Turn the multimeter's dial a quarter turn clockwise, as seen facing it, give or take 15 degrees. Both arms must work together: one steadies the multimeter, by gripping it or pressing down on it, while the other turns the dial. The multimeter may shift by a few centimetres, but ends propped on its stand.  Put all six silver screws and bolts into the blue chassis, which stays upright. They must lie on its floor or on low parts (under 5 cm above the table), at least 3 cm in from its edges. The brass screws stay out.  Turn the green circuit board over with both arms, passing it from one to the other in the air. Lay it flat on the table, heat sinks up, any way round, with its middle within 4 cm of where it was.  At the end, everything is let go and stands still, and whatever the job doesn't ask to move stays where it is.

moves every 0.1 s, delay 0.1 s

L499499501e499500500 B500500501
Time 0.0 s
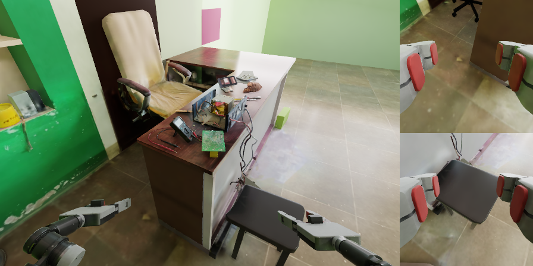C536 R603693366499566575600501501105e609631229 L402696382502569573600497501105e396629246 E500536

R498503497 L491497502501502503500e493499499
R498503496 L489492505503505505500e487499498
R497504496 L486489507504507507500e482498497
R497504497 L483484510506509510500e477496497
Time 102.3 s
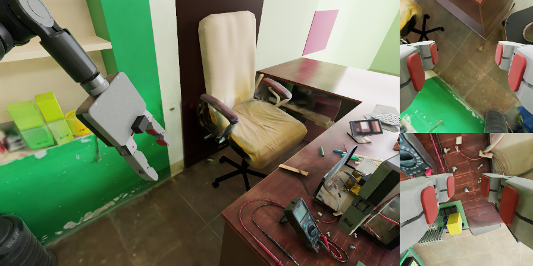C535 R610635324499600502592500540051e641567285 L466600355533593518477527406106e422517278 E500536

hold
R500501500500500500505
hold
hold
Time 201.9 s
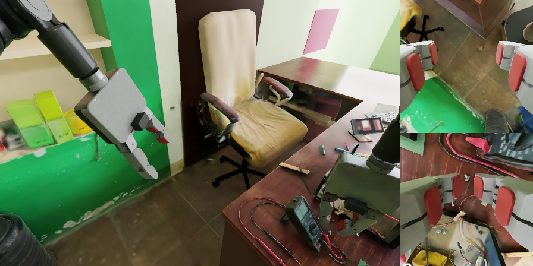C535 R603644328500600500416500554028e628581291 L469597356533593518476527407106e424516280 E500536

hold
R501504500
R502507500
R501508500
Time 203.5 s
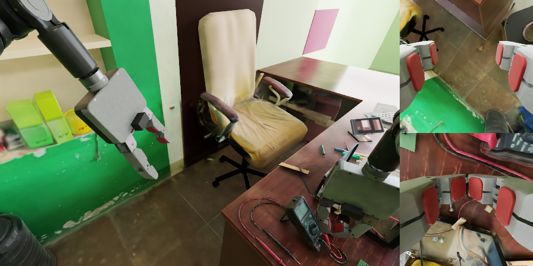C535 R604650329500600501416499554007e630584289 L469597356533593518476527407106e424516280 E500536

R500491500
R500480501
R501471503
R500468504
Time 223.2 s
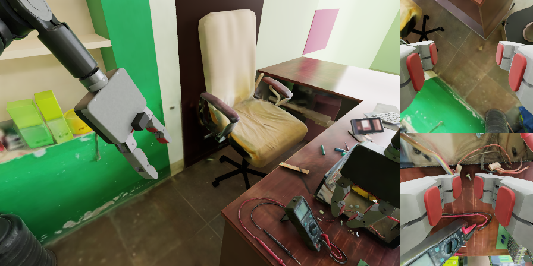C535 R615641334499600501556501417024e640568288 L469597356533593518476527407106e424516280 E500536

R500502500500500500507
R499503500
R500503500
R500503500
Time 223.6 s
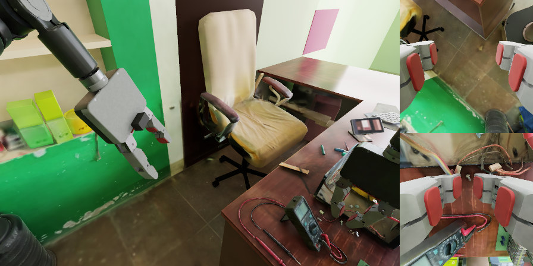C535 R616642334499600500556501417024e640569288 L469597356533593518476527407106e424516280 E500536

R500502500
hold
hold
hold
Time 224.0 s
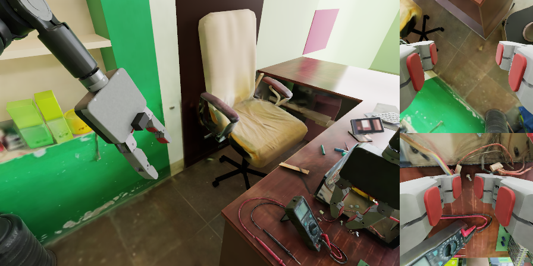C535 R615643334499600500556501417027e640569288 L469597356533593518476527407106e424516280 E500536

hold
R500501500500500500505
hold
hold
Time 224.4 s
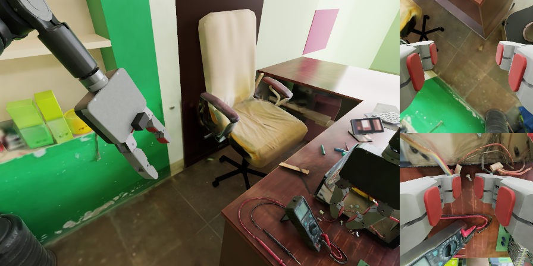C535 R615643334499600500556501417028e640569288 L469597356533593518476527407106e424516280 E500536

hold
hold
R500500500500500500505
hold
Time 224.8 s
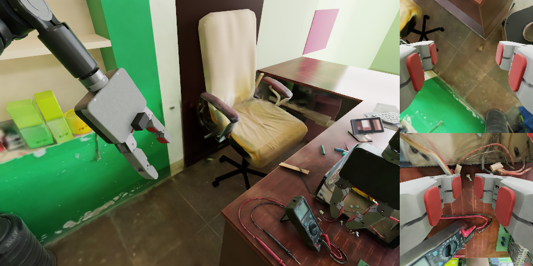C535 R615643334499600500556501417028e640569288 L469597356533593518476527407106e424516280 E500536

hold
hold
hold
hold
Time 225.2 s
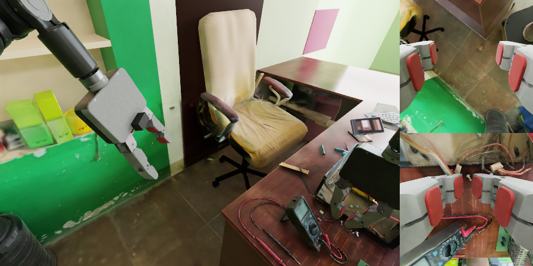C535 R615643334499600500556501417026e640569288 L469597356533593518476527407106e424516280 E500536

hold
hold
hold
R500501500500500500505
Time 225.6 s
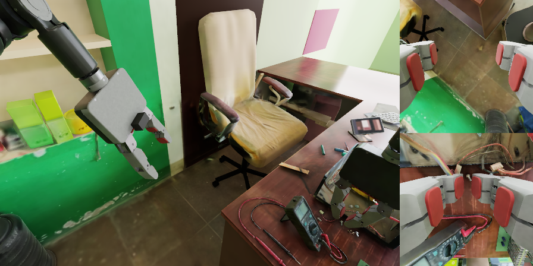C535 R615643334499600500556501417023e640569288 L469597356533593518476527407106e424516280 E500536

hold
hold
hold
hold
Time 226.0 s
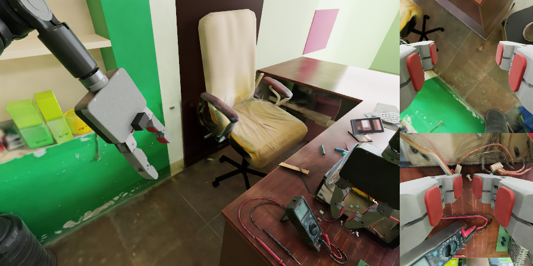C535 R615643334499600500556501417023e640569288 L469597356533593518476527407106e424516280 E500536

R500500500500500500505
hold
hold
hold
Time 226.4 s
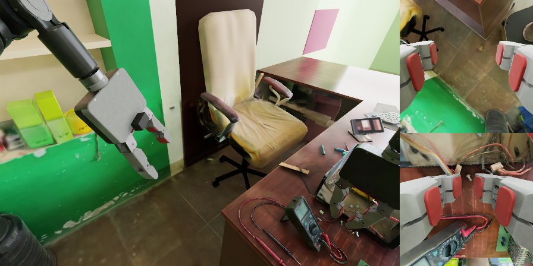C535 R615643334499600500556501417025e640569288 L469597356533593518476527407106e424516280 E500536

hold
hold
hold
hold
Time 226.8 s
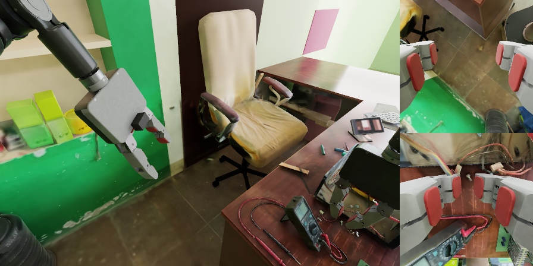C535 R615643334499600500556501417027e640569288 L469597356533593518476527407106e424516280 E500536

hold
R501500500500500500505
R500500500
hold
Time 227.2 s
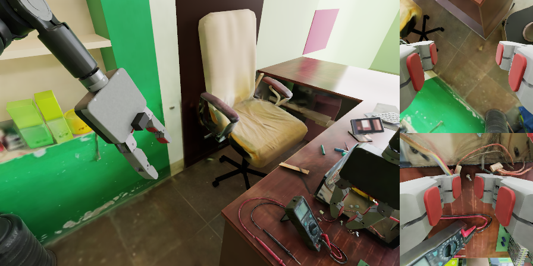C535 R615643334499600500556501417029e640569288 L469597356533593518476527407106e424516280 E500536

hold
hold
R500501500500500500505
R500501500
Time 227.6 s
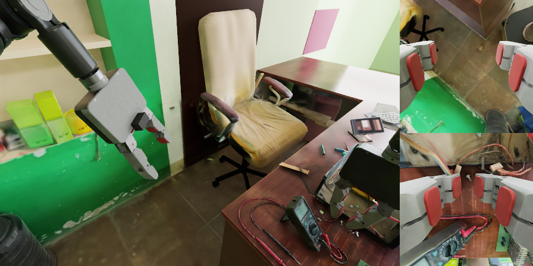C535 R616643334499600500556501417029e640569288 L469597356533593518476527407106e424516280 E500536

hold
hold
hold
hold
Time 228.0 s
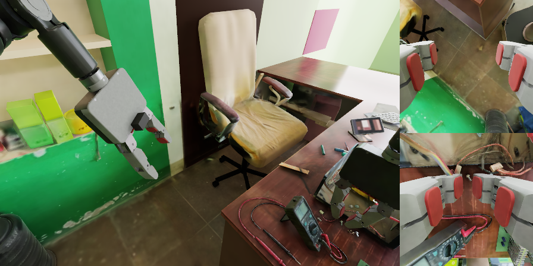C535 R615643334499600500556501417026e640569288 L469597356533593518476527407106e424516280 E500536

hold
hold
hold
R500500500500500500505
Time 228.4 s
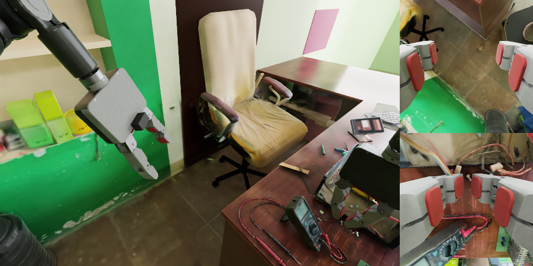C535 R615643334499600500556501417024e640569288 L469597356533593518476527407106e424516280 E500536

hold
hold
hold
hold
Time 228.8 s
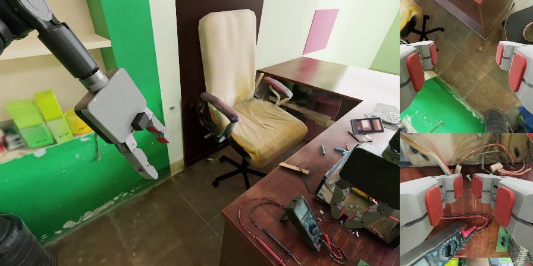C535 R615643334499600500556501417023e640569288 L469597356533593518476527407106e424516280 E500536

R500500500500500500505
R501505500
R502511501
R501511500
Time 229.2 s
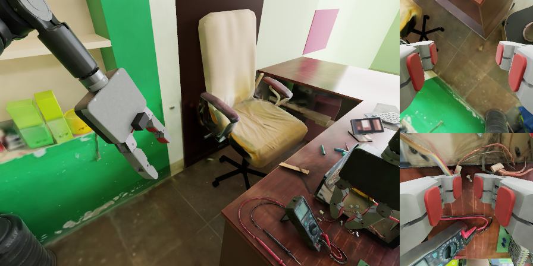C535 R616644335499600501556501417024e640570287 L469597356533593518476527407106e424516280 E500536

R500510500
R501508500
R501505499
R500505500
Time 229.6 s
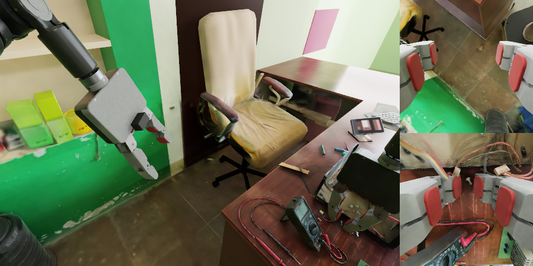C535 R616648335499600500556501417026e641572287 L469597356533593518476527407106e424516280 E500536

R500506500
R500504500500500500487
R500503500500500500486
R500503500
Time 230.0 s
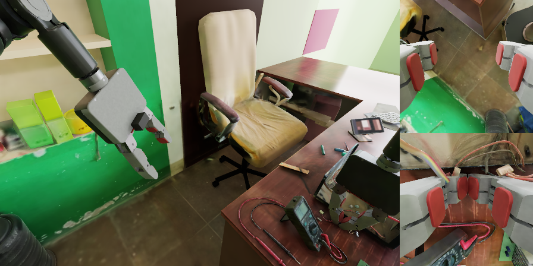C535 R616650335499600501556501417008e641573286 L469597356533593518476527407106e424516280 E500536

R500503499500500500508
R500502499
hold
R500496500
